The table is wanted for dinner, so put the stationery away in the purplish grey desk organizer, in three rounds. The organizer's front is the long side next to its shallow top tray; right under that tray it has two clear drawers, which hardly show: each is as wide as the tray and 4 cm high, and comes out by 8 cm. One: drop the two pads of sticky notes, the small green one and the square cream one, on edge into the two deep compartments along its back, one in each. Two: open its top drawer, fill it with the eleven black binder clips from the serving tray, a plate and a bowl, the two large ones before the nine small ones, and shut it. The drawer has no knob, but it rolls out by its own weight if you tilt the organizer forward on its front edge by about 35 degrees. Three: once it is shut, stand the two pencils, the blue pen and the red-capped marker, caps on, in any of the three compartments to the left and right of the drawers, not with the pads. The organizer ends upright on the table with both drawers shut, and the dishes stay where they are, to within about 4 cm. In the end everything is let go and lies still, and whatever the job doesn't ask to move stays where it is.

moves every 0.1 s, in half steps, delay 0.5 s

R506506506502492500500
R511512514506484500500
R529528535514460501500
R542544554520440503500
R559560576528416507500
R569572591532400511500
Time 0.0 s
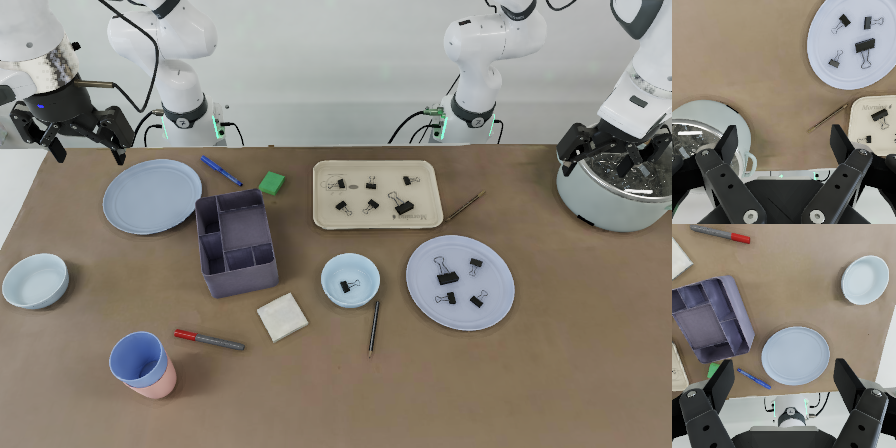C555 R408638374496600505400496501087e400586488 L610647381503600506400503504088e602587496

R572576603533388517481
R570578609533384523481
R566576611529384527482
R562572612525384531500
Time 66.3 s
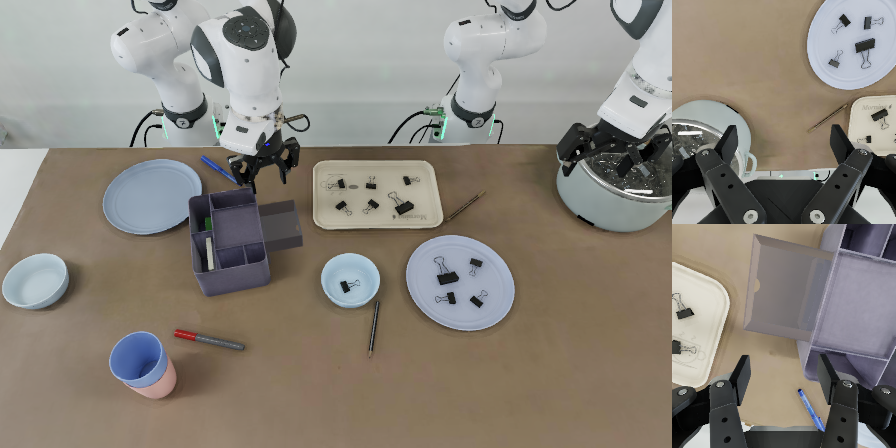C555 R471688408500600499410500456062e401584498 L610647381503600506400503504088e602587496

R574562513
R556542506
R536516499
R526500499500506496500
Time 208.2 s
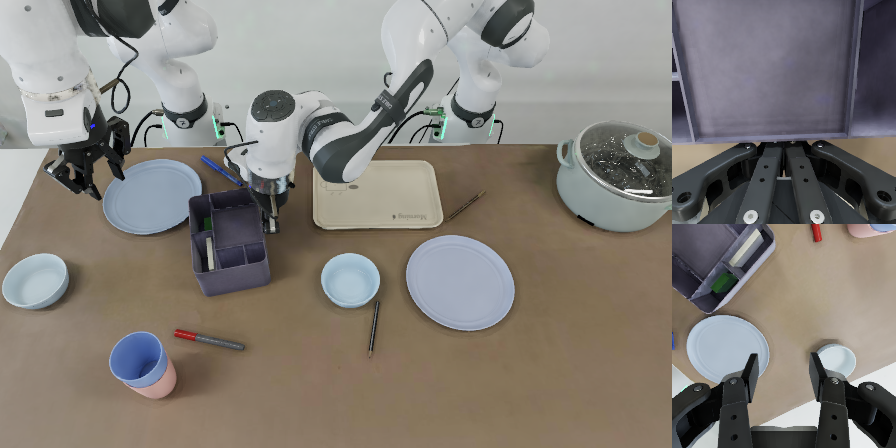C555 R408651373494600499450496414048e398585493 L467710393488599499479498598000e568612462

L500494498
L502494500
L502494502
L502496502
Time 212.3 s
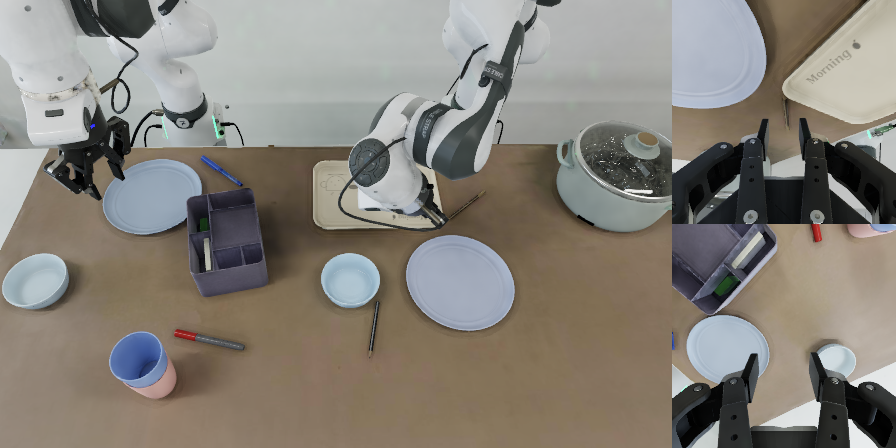C555 R408651373494600499450496414048e398585493 L558698399547580537439499579032e584600468

L494506488
L492506488
L492506488
L492506488
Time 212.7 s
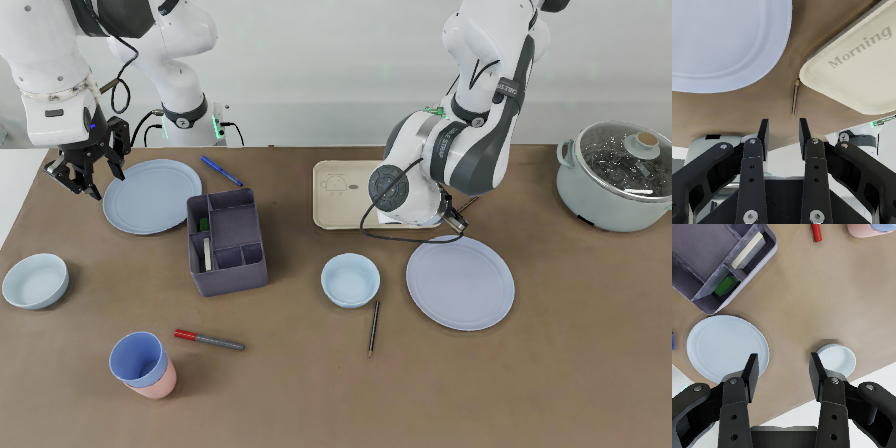C555 R408651373494600499450496414048e398585493 L566700401550575544435499576032e585602465

L492506488
L494504492
L496502494
hold
hold
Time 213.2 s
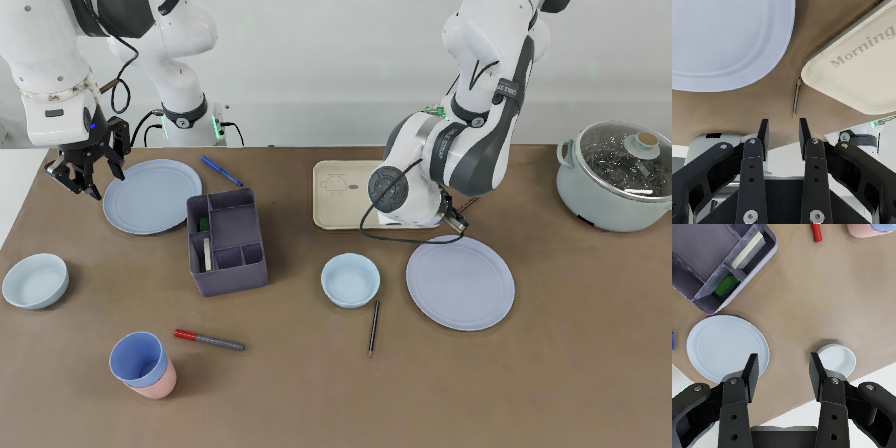C555 R408651373494600499450496414048e398585493 L566700400550574544435500576032e585602465

L502496502
L502496502
L502498504
L502498504
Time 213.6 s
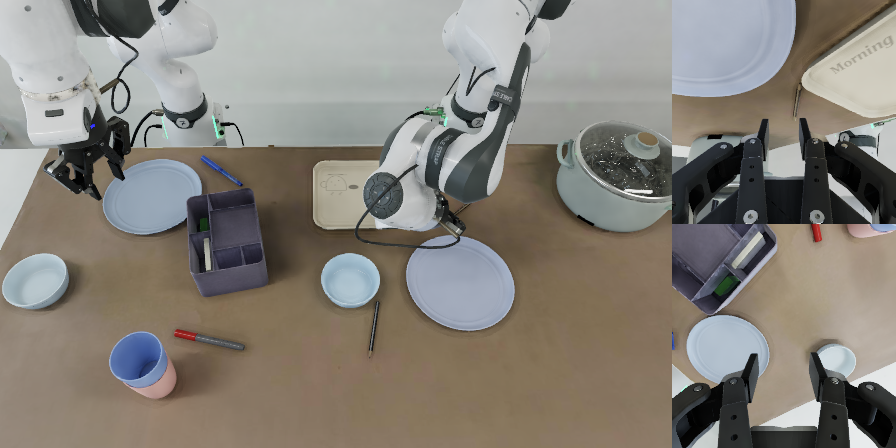C555 R408651373494600499450496414048e398585493 L565701399551574544435500576032e584604463

L502498504
L502498504
L502498504
L502498504
L502498504
L502498504
L502498504
L502498504
L502500504
L502500504
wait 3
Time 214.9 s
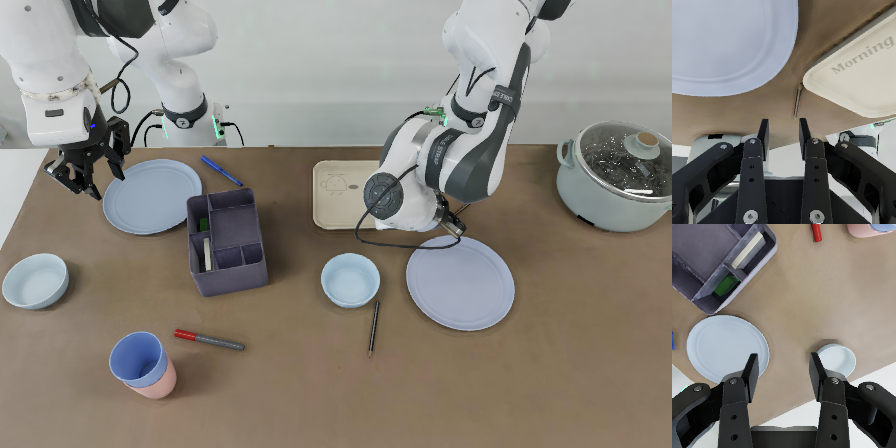C555 R408651373494600499450496414048e398585493 L565701398551574544434500576032e584604463

hold
hold
L508506512
L517512525
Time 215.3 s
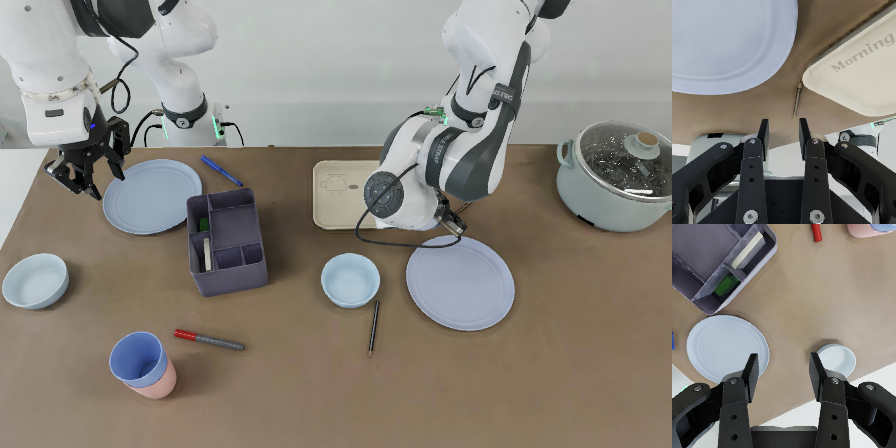C555 R408651373494600499450496414048e398585493 L565701399551574544435500576032e584604463

L538524556
L555534580
L568542601
L576544613
L560552596498498506500
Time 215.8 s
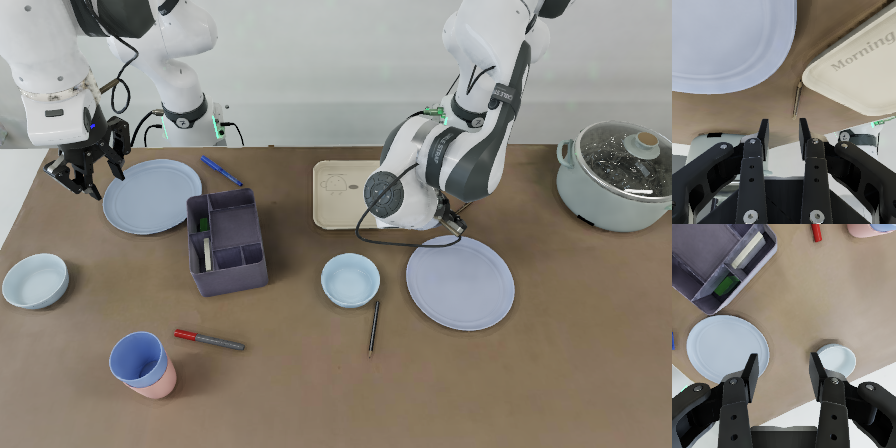C555 R408651373494600499450496414048e398585493 L566701400551573544435500576032e584603464

L543560574498498506500
L520554545498498506500
L505548522500498506500
L496530506
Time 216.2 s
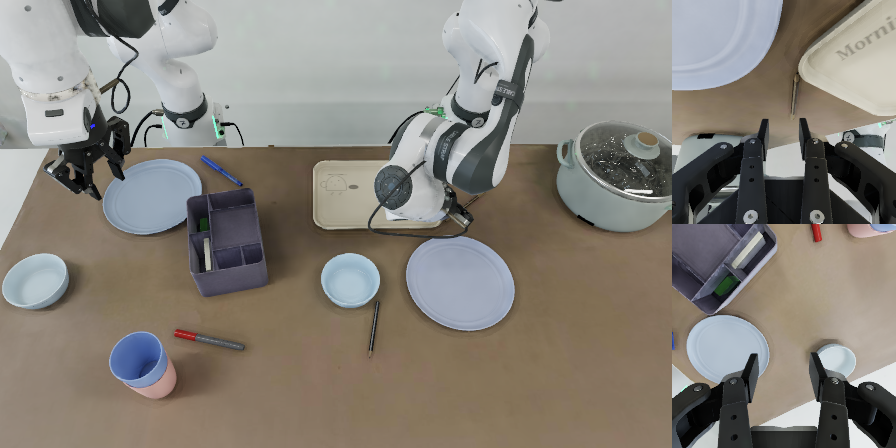C555 R408651373494600499450496414048e398585493 L573706409553572544435501576032e587598470

L492518496
L490510492
L490508492
L490508492
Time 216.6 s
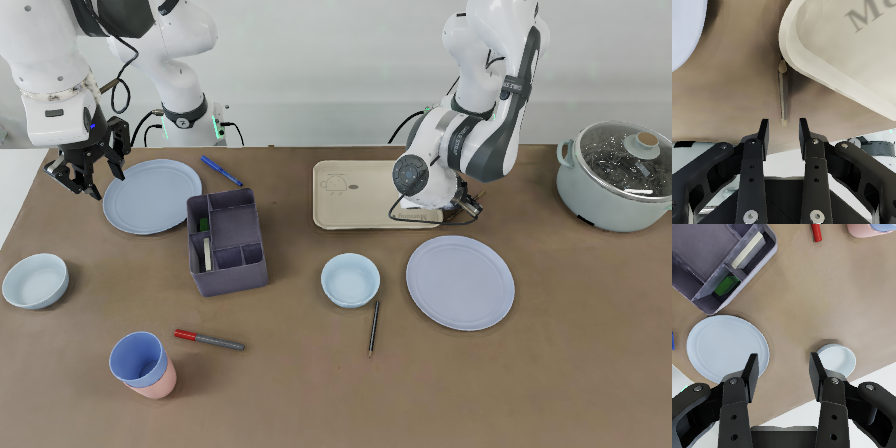C555 R408651373494600499450496414048e398585493 L581714421553573544436500577032e589594477

L490508492
L492508494
L490506496
L490504498
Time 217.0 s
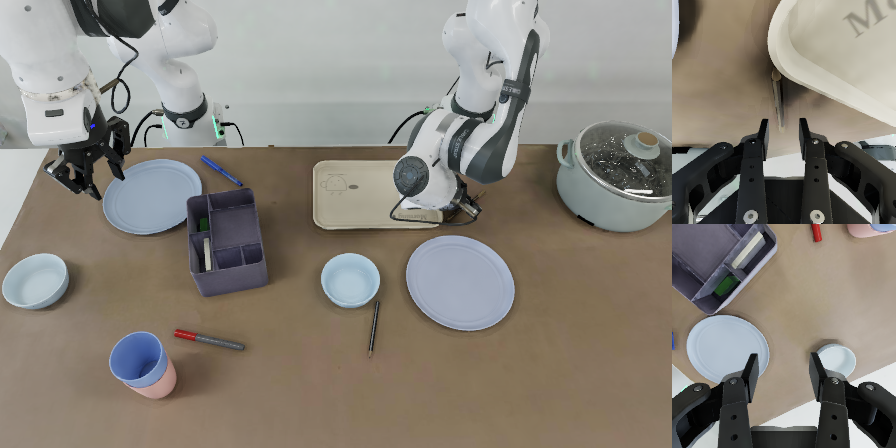C555 R408651373494600499450496414048e398585493 L581716422553573543436500577032e590594477

L492504498
L494504496
L496502496
L496500496
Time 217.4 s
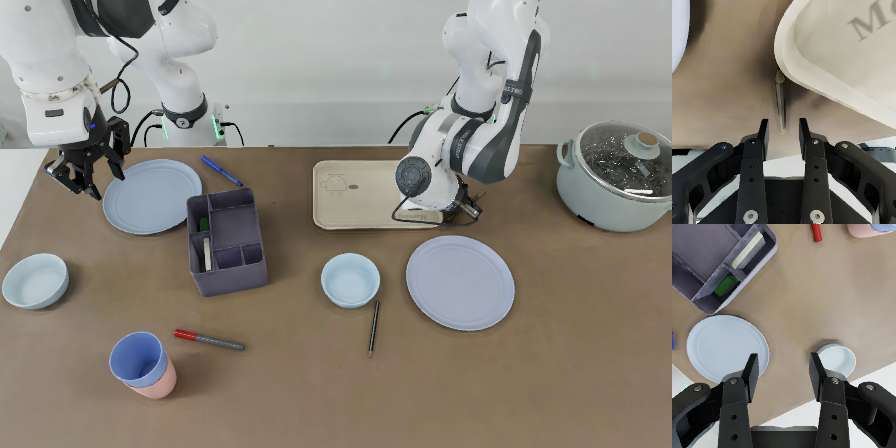C555 R408651373494600499450496414048e398585493 L581716421551574543436500577032e590594477

hold
hold
hold
L502496502
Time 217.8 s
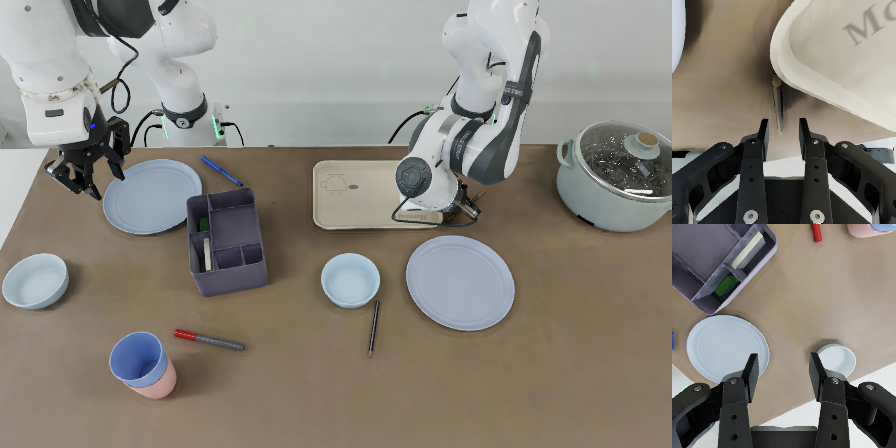C555 R408651373494600499450496414048e398585493 L581717421551574544435499576032e590594477

L502498502
L502498502
L502498502
L502498502
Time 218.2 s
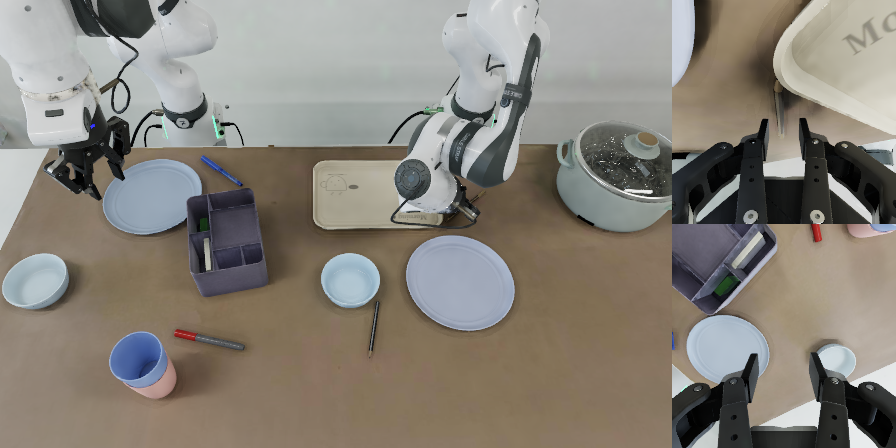C555 R408651373494600499450496414048e398585493 L580717421550574544435499576032e590594476

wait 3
L500502500
L500506500
L500510500
L500516500
L500522500
L500526498
L500528496
L500528494
L500528494
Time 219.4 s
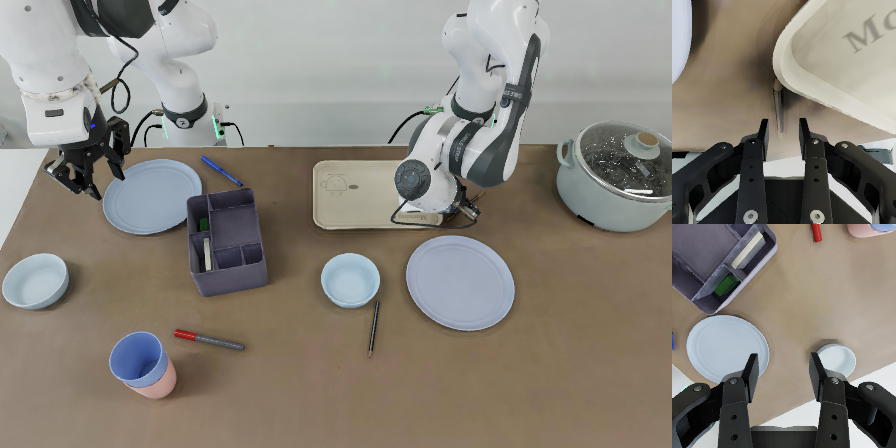C555 R408651373494600499450496414048e398585493 L580717421551574544435499576032e590595476

L502530492
L502534492
L500500500500500500500
hold
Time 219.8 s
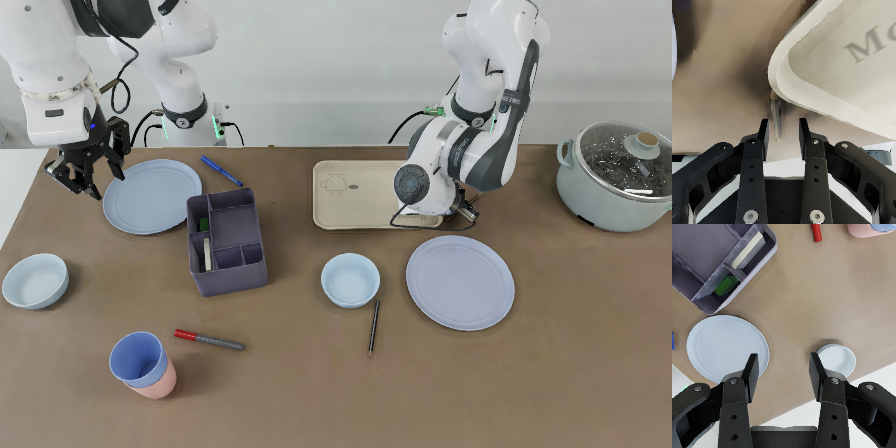C555 R408651373494600499450496414048e398585493 L580719422551573545434499575032e590595474

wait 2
L500500500500500500468
L500500500500500500468
L500500500500500500470
L500502500500500500488
L500502502500500500494
L500502502500500500494
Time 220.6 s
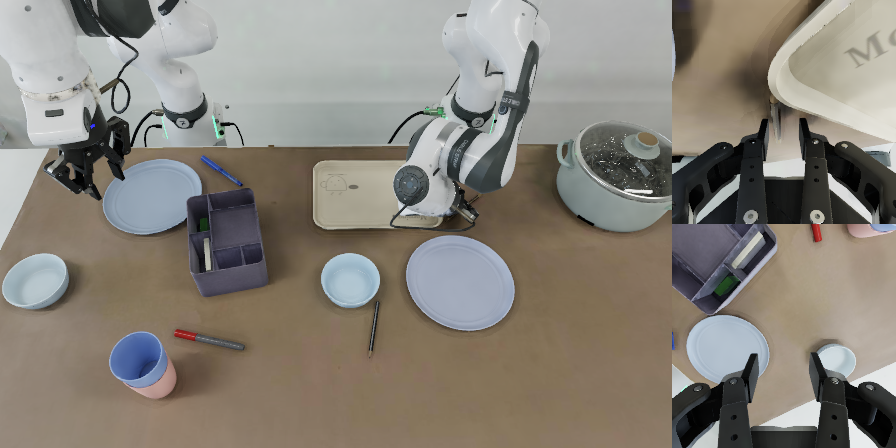C555 R408651373494600499450496414048e398585493 L580720422551573546434499575031e589595474

L500502502500500500494
hold
hold
hold
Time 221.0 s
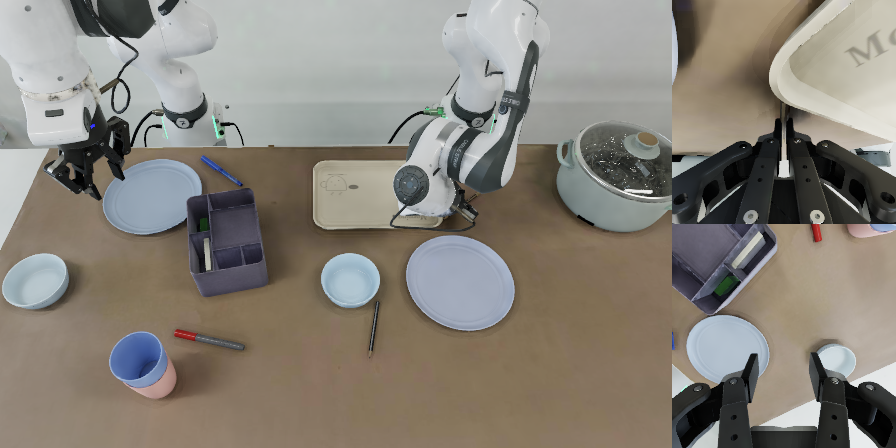C555 R408651373494600499450496414048e398585493 L580719422551573546434499575007e589595474

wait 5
L500484500
L500466500
L490432496498502504494
L478398489494506506494
L439388470483516517494
L404392454477528529494
L374402443470536539494
L356412434468542545494
L351418430468542549494
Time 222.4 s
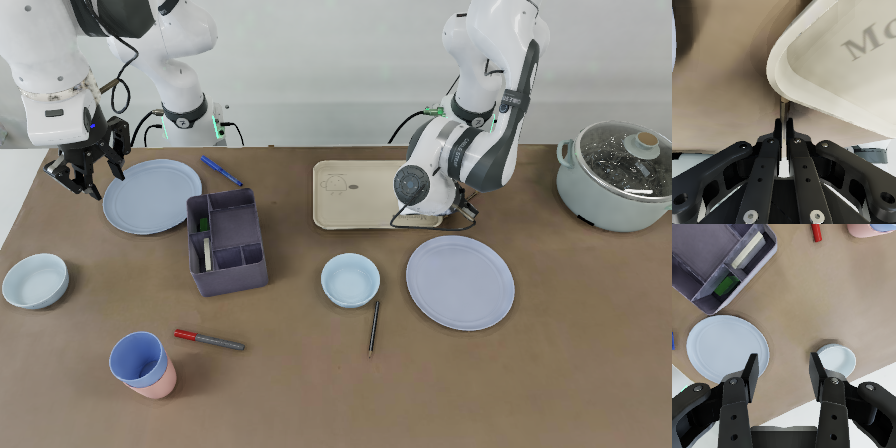C555 R408651373494600499450496414048e398585493 L579717422550573547433499574007e589595475

L349420428470542551494
L349422426472542553494
L349422424474544553494
L349422424478544555494
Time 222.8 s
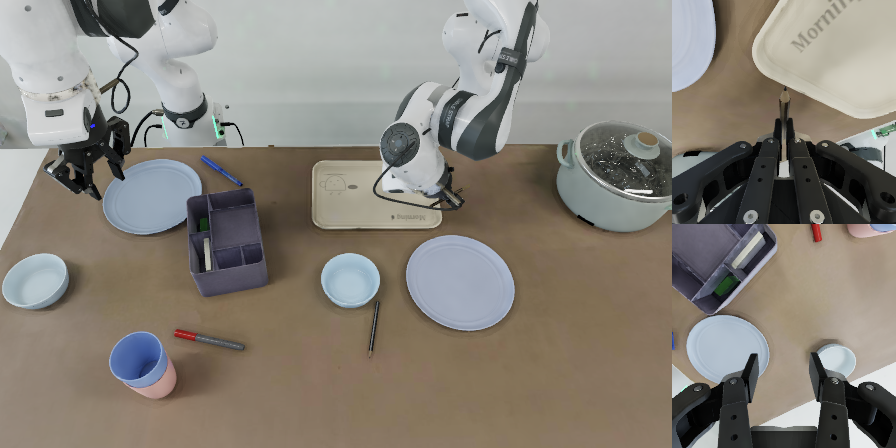C555 R408651373494600499450496414048e398585493 L565704415543584533441498581007e589591483

L347422424478544555494
L345424424482544555494
L341428422484544555494
L337434420488544556494
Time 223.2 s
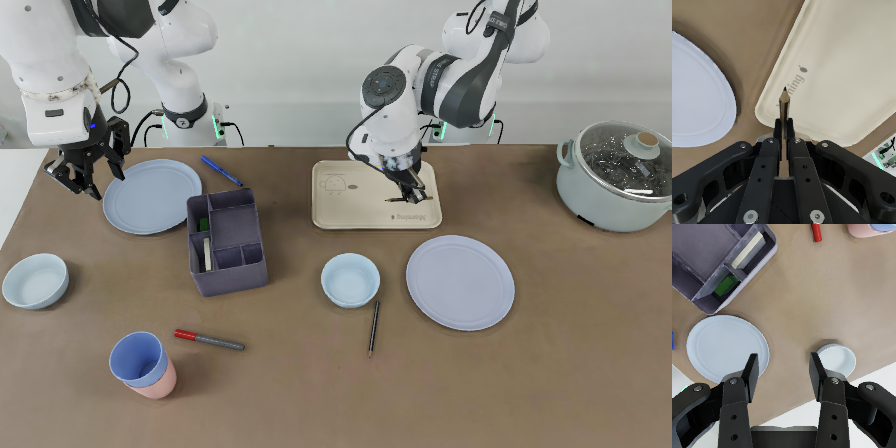C555 R408651373494600499450496414048e398585493 L540694405523596513457498590007e589589489

L331438415490544558494
L327442411492544560494
L325444409494544562494
L325448407498542562494
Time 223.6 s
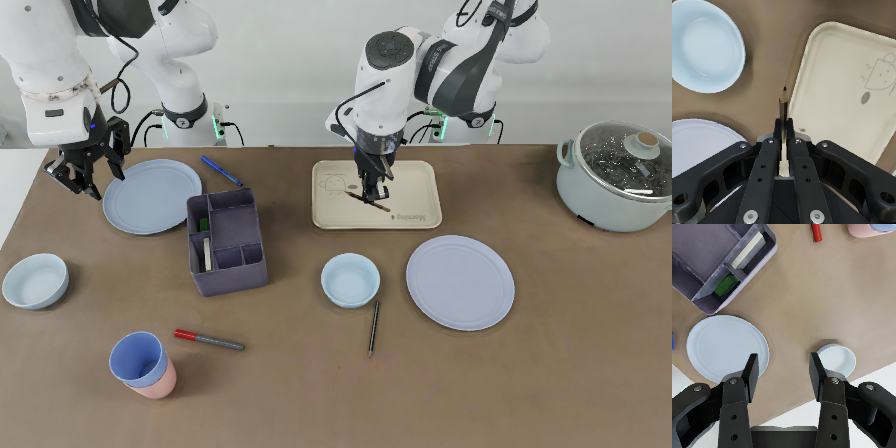C555 R408651373494600499450496414048e398585493 L517684396496600501476498597007e588590489

L326450403500542562494
L336460406502540560494
L345470410504538558494
L373488425504532550494
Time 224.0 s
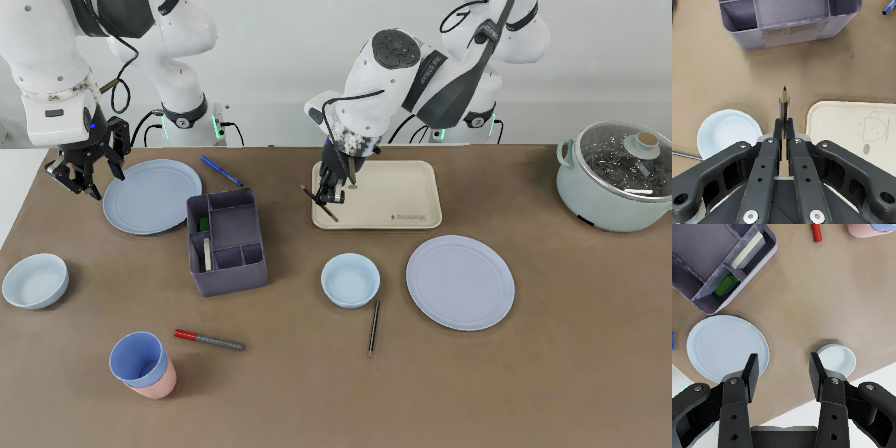C555 R408651373494600499450496414048e398585493 L492675387467594501496497600007e585594480

L394500434504528542494
L430506453501520530494
L455506468497514520494
L477494479494508512494
